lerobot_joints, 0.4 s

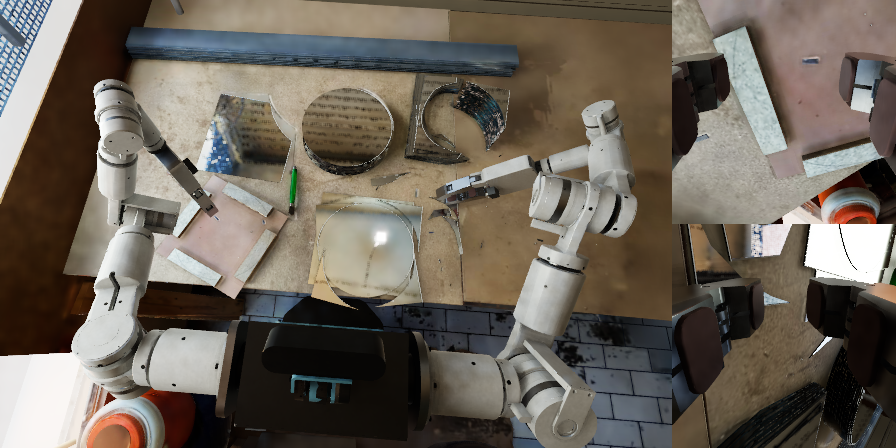R joints -150 -81 71 -53 54 -94 -35, 535 -339 31, -8 73 -67, -4 67 74, 51. L joints -150 -74 113 -107 -71 149 -22, 438 435 91, -7 -2 -100, -68 -73 6, 102. Camera 68 -9 1088, 31 2 -95, 8 -100 1
{"right_j1.pos": -150.4, "right_j2.pos": -81.4, "right_j3.pos": 70.9, "right_j4.pos": -52.9, "right_j5.pos": 53.7, "right_j6.pos": -93.7, "right_j7.pos": -35.2, "right_grip.pos": 50, "left_j1.pos": -149.9, "left_j2.pos": -73.6, "left_j3.pos": 113.5, "left_j4.pos": -107.1, "left_j5.pos": -70.8, "left_j6.pos": 148.8, "left_j7.pos": -22.3, "left_grip.pos": 100}

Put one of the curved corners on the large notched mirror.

{"right_j1.pos": -150.4, "right_j2.pos": -79.5, "right_j3.pos": 74.4, "right_j4.pos": -50.9, "right_j5.pos": 50.2, "right_j6.pos": -93.3, "right_j7.pos": -33.0, "right_grip.pos": 50, "left_j1.pos": -149.9, "left_j2.pos": -73.6, "left_j3.pos": 113.5, "left_j4.pos": -107.1, "left_j5.pos": -70.8, "left_j6.pos": 148.8, "left_j7.pos": -22.3, "left_grip.pos": 100}
